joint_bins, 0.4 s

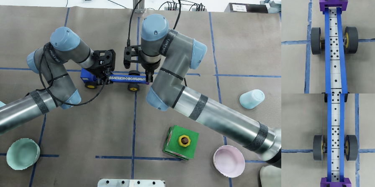R joints 38 -37 74 -88 115 -28, 544 -59 89, 0 0 -100, 100 -2 0, 21. L joints -41 -131 -68 -132 -126 20, 549 115 42, 0 -35 -94, -100 1 -1, 33. Camera 195 -22 807, 35 0 -94, 2 -100 1

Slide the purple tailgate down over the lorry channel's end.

128 128 126 130 128 128 0 128 128 128 128 128 128 0
